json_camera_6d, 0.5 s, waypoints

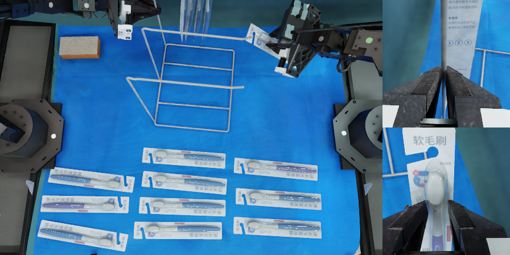R 196 -212 694, -55 -28 79, 30 -95 -13, 19. L -83 -284 679, 96 -1 28, 8 97 -23, 2. Camera 768, 1 -24 -97
{"right": {"position": [0.196, -0.212, 0.694], "rotation": [-0.784, -0.160, -0.600, 0.296, -0.946, -0.135], "gripper": 0.019}, "left": {"position": [-0.083, -0.284, 0.679], "rotation": [0.265, -0.242, -0.933, 0.077, 0.970, -0.229], "gripper": 0.002}}

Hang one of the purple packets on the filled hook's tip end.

{"right": {"position": [0.184, -0.248, 0.653], "rotation": [-0.394, -0.109, -0.913, 0.329, -0.944, -0.029], "gripper": 0.006}, "left": {"position": [-0.083, -0.284, 0.679], "rotation": [0.265, -0.240, -0.934, 0.078, 0.971, -0.228], "gripper": 0.000}}
